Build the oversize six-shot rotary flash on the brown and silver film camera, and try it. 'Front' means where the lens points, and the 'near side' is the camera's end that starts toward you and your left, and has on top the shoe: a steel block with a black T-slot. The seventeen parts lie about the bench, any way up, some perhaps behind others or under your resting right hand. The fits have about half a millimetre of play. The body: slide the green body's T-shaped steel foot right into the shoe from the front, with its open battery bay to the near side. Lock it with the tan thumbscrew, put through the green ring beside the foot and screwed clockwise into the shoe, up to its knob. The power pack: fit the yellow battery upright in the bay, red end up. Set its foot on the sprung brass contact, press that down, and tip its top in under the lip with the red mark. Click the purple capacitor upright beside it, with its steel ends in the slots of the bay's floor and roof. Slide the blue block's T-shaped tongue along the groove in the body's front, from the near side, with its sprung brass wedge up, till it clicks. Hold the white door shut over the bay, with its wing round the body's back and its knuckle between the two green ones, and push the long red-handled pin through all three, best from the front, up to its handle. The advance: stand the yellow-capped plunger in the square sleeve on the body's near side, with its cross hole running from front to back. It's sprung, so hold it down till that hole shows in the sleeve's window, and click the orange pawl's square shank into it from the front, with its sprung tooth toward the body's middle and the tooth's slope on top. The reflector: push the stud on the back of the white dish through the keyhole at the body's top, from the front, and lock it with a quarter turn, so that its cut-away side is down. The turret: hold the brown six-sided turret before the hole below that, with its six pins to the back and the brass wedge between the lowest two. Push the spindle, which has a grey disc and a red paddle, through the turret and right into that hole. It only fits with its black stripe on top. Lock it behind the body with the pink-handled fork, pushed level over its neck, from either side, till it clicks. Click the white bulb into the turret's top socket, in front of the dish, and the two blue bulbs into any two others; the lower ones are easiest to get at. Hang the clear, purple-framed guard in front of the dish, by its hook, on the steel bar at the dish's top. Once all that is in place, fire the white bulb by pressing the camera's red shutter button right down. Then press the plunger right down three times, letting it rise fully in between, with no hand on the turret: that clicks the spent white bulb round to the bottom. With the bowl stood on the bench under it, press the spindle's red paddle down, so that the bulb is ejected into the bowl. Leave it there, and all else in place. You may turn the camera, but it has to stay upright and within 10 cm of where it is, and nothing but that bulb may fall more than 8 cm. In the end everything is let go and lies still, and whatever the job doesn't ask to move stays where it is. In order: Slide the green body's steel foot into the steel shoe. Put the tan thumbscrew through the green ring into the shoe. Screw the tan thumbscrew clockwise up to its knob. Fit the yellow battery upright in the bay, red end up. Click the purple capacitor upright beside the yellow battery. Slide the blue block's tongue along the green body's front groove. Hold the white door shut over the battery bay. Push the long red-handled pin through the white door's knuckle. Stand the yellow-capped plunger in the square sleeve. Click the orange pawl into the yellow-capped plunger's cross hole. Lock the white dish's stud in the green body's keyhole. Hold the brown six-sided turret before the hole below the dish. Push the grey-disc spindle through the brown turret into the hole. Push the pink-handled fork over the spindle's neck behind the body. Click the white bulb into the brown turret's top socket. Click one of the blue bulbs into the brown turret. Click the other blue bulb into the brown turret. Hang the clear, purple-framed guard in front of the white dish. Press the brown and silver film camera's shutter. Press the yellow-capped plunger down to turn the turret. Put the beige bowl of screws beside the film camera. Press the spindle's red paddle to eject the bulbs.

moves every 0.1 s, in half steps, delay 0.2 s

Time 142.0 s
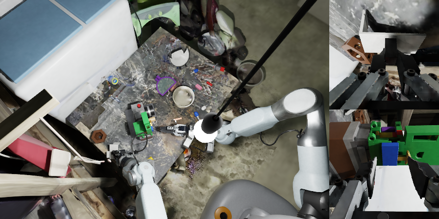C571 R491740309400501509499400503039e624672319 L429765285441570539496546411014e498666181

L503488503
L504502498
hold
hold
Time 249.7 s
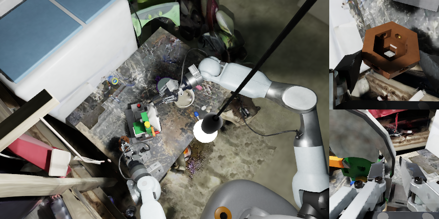C571 R479714330415526454453500588018e619673319 L448746290456562565514576437069e503646170

L539534449479524519490
L539534449481524520490
L523526464489514512490
L520524470490512510490e491502480
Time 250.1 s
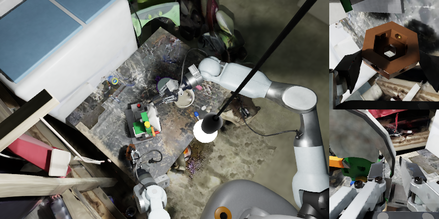C571 R479714330415526454453500588018e619673319 L456752280458565564491567426069e504643166

L520524467488516513490e491504478
L519524474492510506490
L518520481493508504490
L512516478493508507490
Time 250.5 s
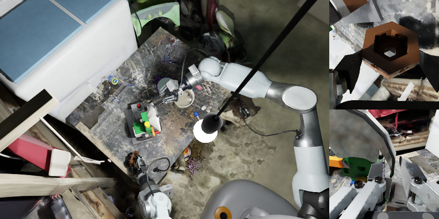C571 R479714330415526454453500588018e619673319 L460756275459566563479560423069e504643163

L509514484495506506490e488510483
L508514488496504504490e484516482
L507516490497504503490
L510518490497506503490
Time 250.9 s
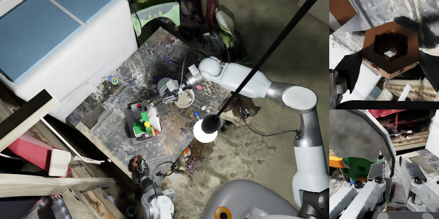C571 R479714330415526454453500588018e619673319 L461759272459567562473557422069e503643162

L504516493
L501516496
L500516497e484520491
L500518497e481524488
